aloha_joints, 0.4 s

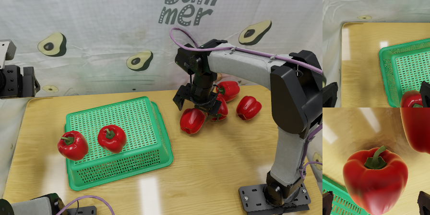R joints 31 111 82 -66 -9 63, 278 -118 82, -15 9 -99, -54 -84 1, 89. L joints 11 75 90 -79 7 12, 276 345 299, 45 -4 -89, -4 -100 2, 89. Camera -103 38 773, 51 -6 -86, -12 -99 0
[0.198, 1.309, 1.573, -1.385, 0.122, 0.201, 1.00, 0.535, 1.937, 1.434, -1.153, -0.150, 1.101, 0.99]

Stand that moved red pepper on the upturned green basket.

[0.198, 1.309, 1.573, -1.385, 0.122, 0.201, 1.00, 0.552, 1.984, 1.311, -0.965, -0.138, 1.100, 1.00]
